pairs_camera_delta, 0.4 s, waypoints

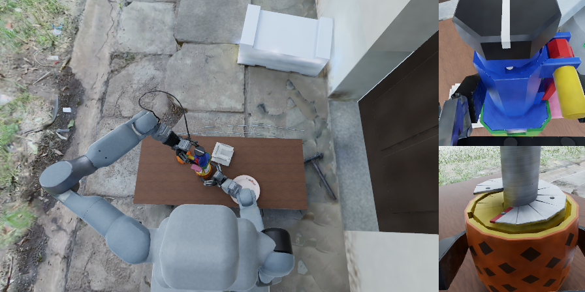R -93 129 1351, -79 -47 40, 59 -77 25, 94. L -85 56 1101, 73 51 45, -43 86 -27, 64. Camera 1529, 0 -31 -95

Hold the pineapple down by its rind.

R: position x=+0 y=+1 z=+3 rotation rx=-0.4 ry=+0.1 rz=+0.0 grip=-14 | L: position x=-3 y=+7 z=+6 rotation rx=-0.7 ry=-0.8 rz=+0.8 grip=-10
